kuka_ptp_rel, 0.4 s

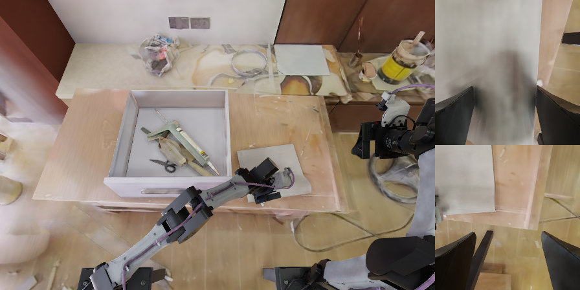R joints -28 97 100 -64 -18 -28, 359 -457 367, 56 6 -83, 9 -100 -1, 75. L joints -55 160 126 -25 16 21, 318 -201 41, 7 -56 -82, -99 -16 3, 66. Camera 63 0 977, 45 -1 -89, 0 -100 1

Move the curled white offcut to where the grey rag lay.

R: GRIP(75.2)
L: PTP_REL {A1 -0.02, A2 1.27, A3 0.35, A4 2.31, A5 -0.39, A6 -0.25}
L: GRIP(25.6)
